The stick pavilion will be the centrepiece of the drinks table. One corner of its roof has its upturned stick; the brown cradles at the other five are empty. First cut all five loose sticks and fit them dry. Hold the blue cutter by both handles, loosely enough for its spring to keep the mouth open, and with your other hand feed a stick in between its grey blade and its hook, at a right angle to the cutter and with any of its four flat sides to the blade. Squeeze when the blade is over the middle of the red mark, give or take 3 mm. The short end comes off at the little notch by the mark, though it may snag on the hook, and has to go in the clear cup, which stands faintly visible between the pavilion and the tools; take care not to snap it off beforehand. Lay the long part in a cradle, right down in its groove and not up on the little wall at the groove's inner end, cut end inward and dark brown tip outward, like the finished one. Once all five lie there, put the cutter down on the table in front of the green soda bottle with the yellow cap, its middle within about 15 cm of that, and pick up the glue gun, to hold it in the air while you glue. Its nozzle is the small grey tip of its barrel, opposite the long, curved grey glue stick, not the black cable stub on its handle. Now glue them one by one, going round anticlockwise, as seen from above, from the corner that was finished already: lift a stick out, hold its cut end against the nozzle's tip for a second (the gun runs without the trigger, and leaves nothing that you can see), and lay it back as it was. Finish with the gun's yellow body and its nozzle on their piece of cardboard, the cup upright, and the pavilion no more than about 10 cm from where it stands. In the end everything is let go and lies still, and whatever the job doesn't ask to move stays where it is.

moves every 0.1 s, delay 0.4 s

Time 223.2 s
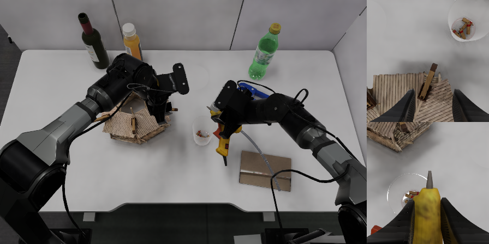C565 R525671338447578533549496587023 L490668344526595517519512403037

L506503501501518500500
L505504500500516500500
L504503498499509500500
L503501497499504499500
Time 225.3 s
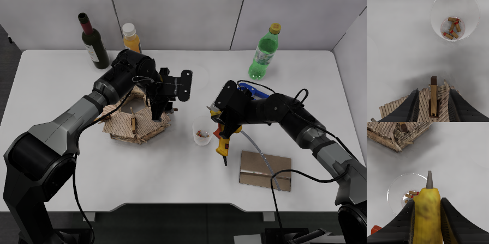C565 R525671338447578533549496587023 L493672346529595510486515402028

L504512502
L503511502
L503509501
L503506501
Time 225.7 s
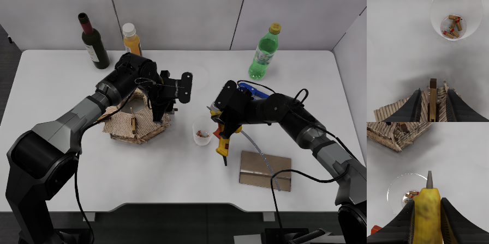C565 R525671338447578533549496587023 L493675346529595510487514402024

L502505500
L502505500
L502505500
L502504500
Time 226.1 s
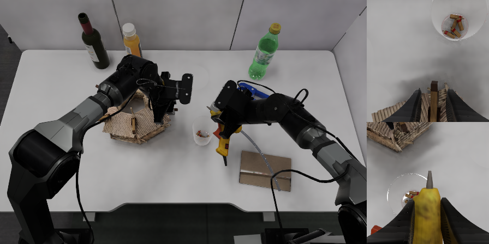C565 R525671338447578533549496587023 L494677347529595510487514402024

L502503500
L502501499
hold
hold
hold
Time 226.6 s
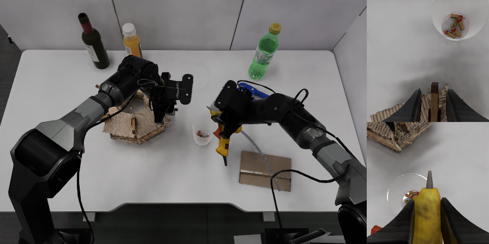C565 R525671338447578533549496587023 L494678347529595509487513402024

hold
L500499501500499501476
L500499501500499501476
L500499501500500500491
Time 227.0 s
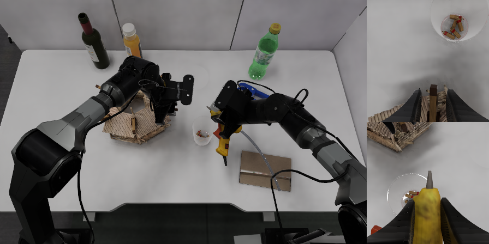C565 R525671338447578533549496587023 L494678347529595509487513402024

L499500500500501501495
L498500500500501501495
L498500500500500501495
L496492501
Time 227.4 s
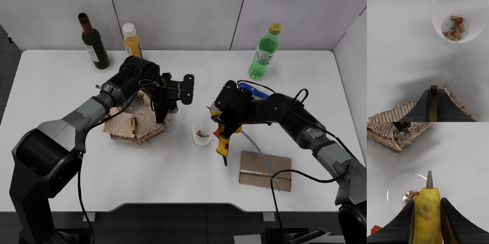C565 R525671338447578533549496587023 L495678347529595509489513402007

L494485501
L496484502499495498495
L498487502499490496495
L501488503498483493495
L503488505498478491495
L505489505498476490495
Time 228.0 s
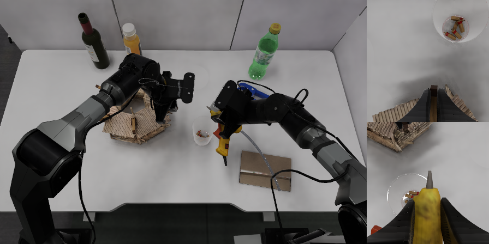C565 R525671338447578533549496587023 L494676347528596509488513402007

L506490505497475489495
L506490505497475489495
L506490505497475489495
L505489506497475489495
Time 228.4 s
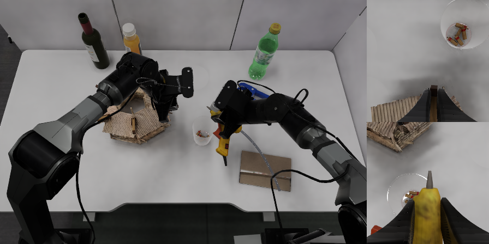C565 R525671338447578533549496587023 L495674347531594511504510401007

L505489507497475488495
L506488506497475488495
L507488506497475488495
L507488506496476487495
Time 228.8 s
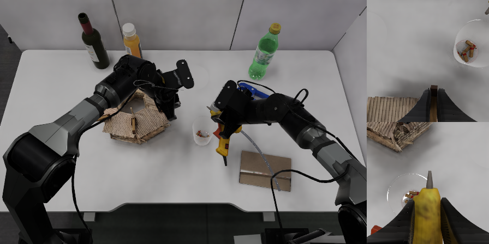C565 R525671338447578533549496587023 L496672348536592517531505405007

L508488506497476487495
L508488506497477487495
L508487506497476487495
L508487506497477487495
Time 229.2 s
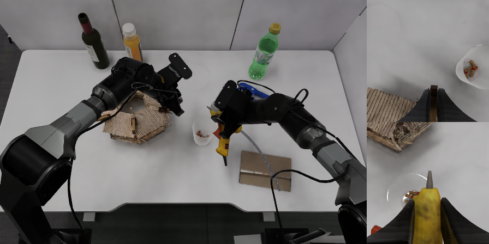C565 R525671338447578533549496587023 L497671350540589523556497417006

L507488507498477487495
L506488507498477487495
L506488507499477487495
L505488507498477487495
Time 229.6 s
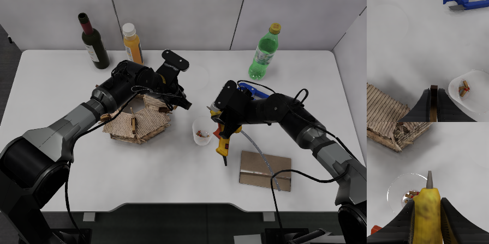C565 R525671338447578533549496587023 L500669351543585529574485435006

L505488508498478487495
L504489508498478487495
L503489507498478486495
L503489507498478485495
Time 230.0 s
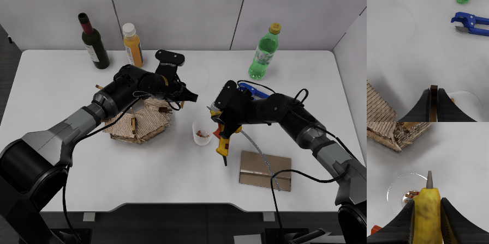C565 R525671338447578533549496587023 L502667353545581537586473456006

L503488507498479485495
L503488507498479485495
L502488506497479485495
L502488505497480484495
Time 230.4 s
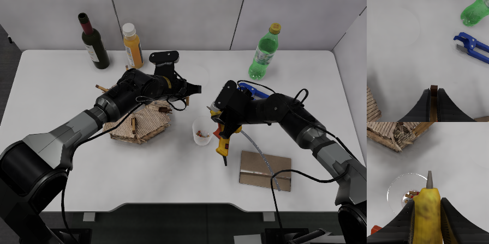C565 R525671338447578533549496587023 L503666355545577545589460480006

L502488505497480484495
L503489504497482485495
L504490503497484486495
L505492499499490491495
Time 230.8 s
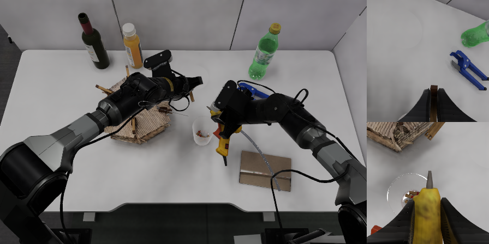C565 R525671338447578533549496587023 L504665356544574552585447504006

L506494496501496495495
L506496494502499497495
L506496494502500498495
L505495494502500498495
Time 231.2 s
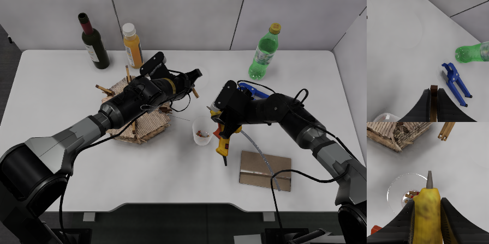C565 R525671338447578533549496587023 L506664357543571557573436524006

L505495494502500498495
L504495495502500498495
L502494497503500498495
L501493499503500498495
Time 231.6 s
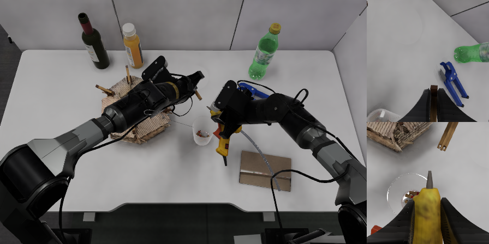C565 R525671338447578533549496587023 L507665355542570557571435527006

L501492500503501498495
L501492500
L501492500
L501494500
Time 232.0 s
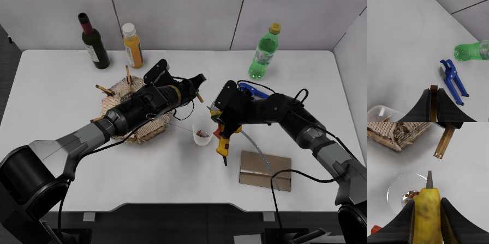C565 R525671338447578533549496587023 L508665354542570558571435527006

L500497500
hold
hold
hold
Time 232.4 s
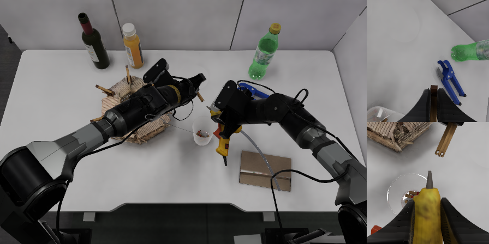C565 R525671338447578533549496587023 L508664354543568559570434526006

hold
L501500498
L503500495
L503500494
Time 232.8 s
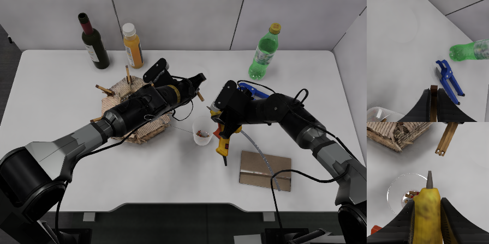C565 R525671338447578533549496587023 L508663354544568559570433524006

L504500493
L504500493
L504501494
L504501495
L502501497
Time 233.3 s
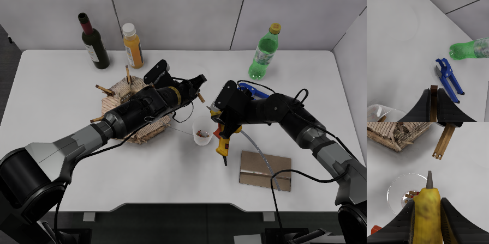C565 R525671338447578533549496587023 L509663352544568559570433525006

hold
hold
hold
L502499499
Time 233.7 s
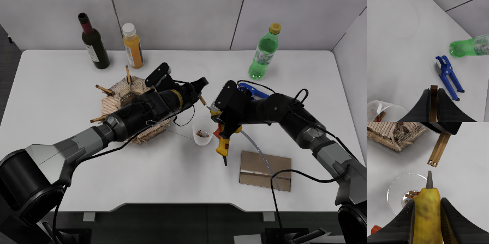C565 R525671338447578533549496587023 L510664351544568559570433525006

L502500499
L502500498
L502500498
L502501498
L501501498
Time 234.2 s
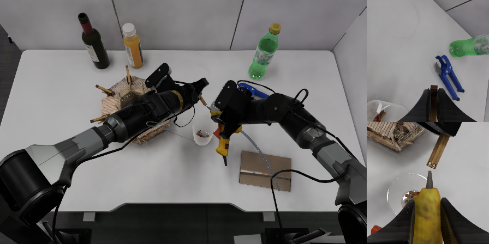C565 R525671338447578533549496587023 L510664350544568559570433525006

L501501498
L501501498
L501501498
L501501498
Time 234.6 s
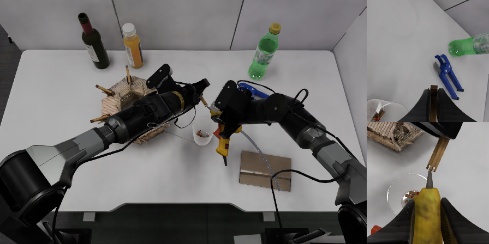C565 R525671338447578533549496587023 L511663350544568559570433525006

L501501498
L501501499
hold
hold
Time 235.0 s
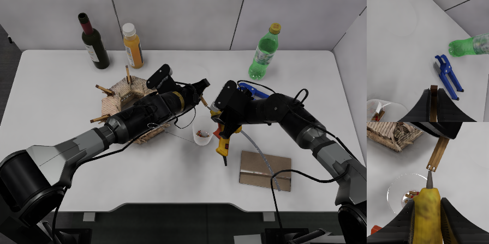C565 R525671338447578533549496587023 L511663350544568559570433525006

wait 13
L496499505
L492498510
L491498510501504503495
L490499509503507506495
L490500507505511510495
L489501506506514513495
L488503504506516515495
L488503504505517515495
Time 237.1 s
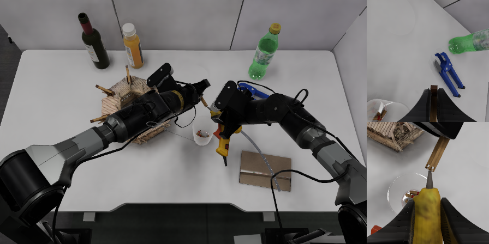C565 R525671338447578533549496587023 L511663350545568557573434520006

L489502504505517514495
L489502504506517514495
L488503504505518514495
L488503504505518514495
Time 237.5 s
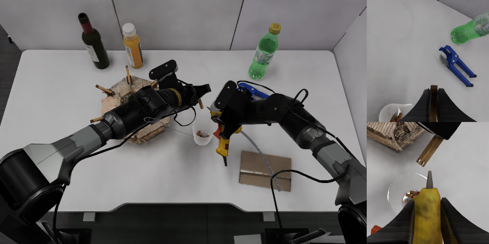C565 R525671338447578533549496587023 L510664349546571553583444502006

L488504504504519513495
L488505503504519513495
L487506503504519513495
L487506503503519513495
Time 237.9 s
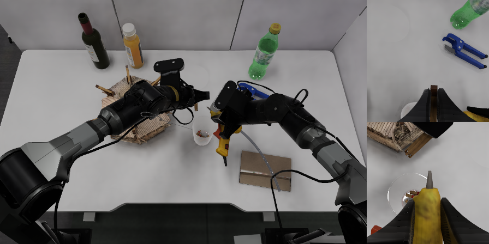C565 R525671338447578533549496587023 L508664349547575547588458478006

L486506503503520512495
L486506503503520512495
L485507502503520512495
L485507502503520511495
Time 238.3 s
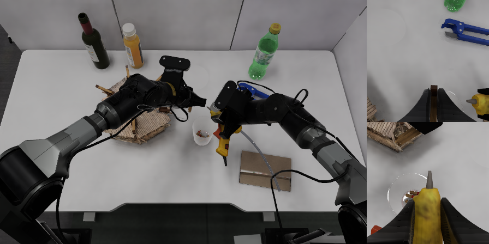C565 R525671338447578533549496587023 L507664348546579540585473455006

L485507502502520511495
L485507503503520511495
L485508503503520510495
L485508502503520510495
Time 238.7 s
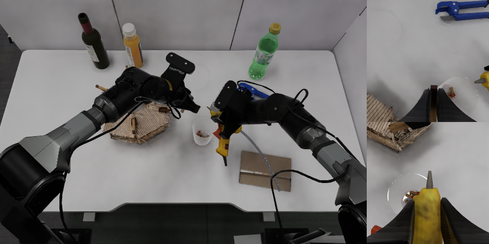C565 R525671338447578533549496587023 L504665347545583532573486433006

L485508503503520510495
L485507503503520510495
L485507503503520510495
L486507503503520509495
